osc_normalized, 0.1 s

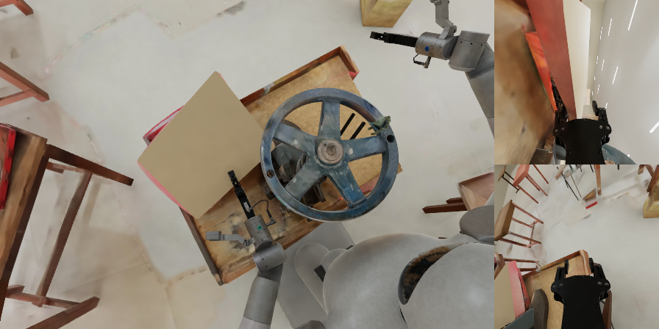R 571 -434 186, 76 13 -64, -20 -88 -42, 50. L 415 165 92, 99 -7 -9, 10 6 99, 64. Camera 273 201 1014, 17 -10 -98, -48 -88 0

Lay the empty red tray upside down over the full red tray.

[0.000, 0.000, 0.000, 0.000, 0.000, 0.000, -0.42, 0.005, 0.000, -0.039, -0.009, 0.046, -0.011, -0.95]
